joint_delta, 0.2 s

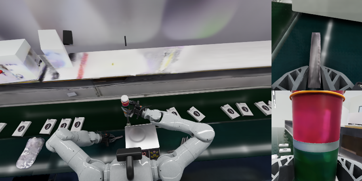R joints -155 29 150 -124 94 -16 1, 435 34 417, 47 88 3, 88 -47 4, 51. L joints 153 43 -91 -106 -67 -28 -13, 321 178 17, 17 -69 -70, -97 -24 0, 16. Camera -74 -43 1198, 64 -2 -77, -7 -100 -3

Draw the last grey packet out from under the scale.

R500504504507503496506458 L492491513504508492493484
